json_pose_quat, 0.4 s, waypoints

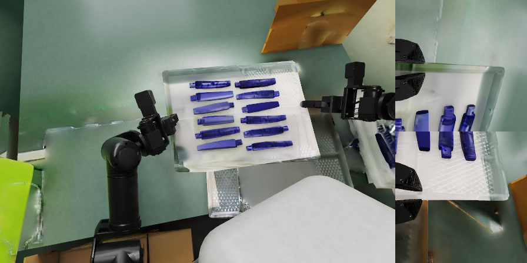R 486 -418 91, 51 19 -84, -7 -96 -26, 12. L 529 108 91, 60 -21 -77, -1 -97 25, 13. Camera 162 71 859, 35 -7 -93, -19 -98 0
{"right": {"position": [0.486, -0.418, 0.091], "rotation": [0.119, -0.957, 0.067, -0.256], "gripper": 0.012}, "left": {"position": [0.529, 0.108, 0.091], "rotation": [0.122, 0.941, 0.038, 0.314], "gripper": 0.013}}

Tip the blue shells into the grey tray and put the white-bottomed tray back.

{"right": {"position": [0.491, -0.489, 0.099], "rotation": [0.133, -0.949, 0.079, -0.274], "gripper": 0.000}, "left": {"position": [0.542, -0.007, 0.103], "rotation": [0.158, 0.933, 0.001, 0.322], "gripper": 0.000}}
